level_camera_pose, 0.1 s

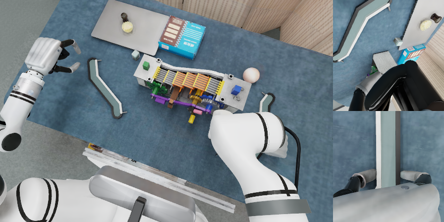R 382 740 88, 7 94 34, 98 0 -19, 41, tips 2 94 128, -7 130 147, -14 81 85, -30 80 74, -46 82 66. L -285 564 321, 68 69 24, 14 -45 88, 26, tips 8 96 122, 27 120 144, 22 86 74, 40 82 70, 57 84 62. Camera 751, 1 97 25, 100 -1 0
R596685272507594534598500481041t500500500i500500500m500500500r500500500l500500500 L429641330568569524514455588026t500500500i500500500m500500500r500500500l500500500

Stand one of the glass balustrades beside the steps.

R595683272506594534598500481000 L429640332568570523514457589025t500500499
